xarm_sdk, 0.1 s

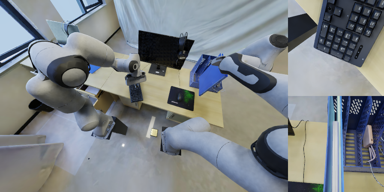R 481 -554 430, 46 -4 -89, -7 -100 1, 13. L 352 75 200, -46 -11 -88, 61 -76 -22, 0. Camera -90 -80 867, 46 9 -88, 19 -98 0
right.set_servo_cartesian([481.0, -553.6, 430.2, 179.3, -27.4, -3.9])
right.set_gripper_position(140)
left.set_servo_cartesian([352.3, 74.6, 200.4, -165.7, 25.0, 44.7])
left.set_gripper_position(0)

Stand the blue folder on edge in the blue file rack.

right.set_servo_cartesian([494.0, -553.0, 441.5, 180.0, -29.8, -6.5])
right.set_gripper_position(0)
left.set_servo_cartesian([352.1, 74.4, 200.4, -165.6, 25.0, 44.8])
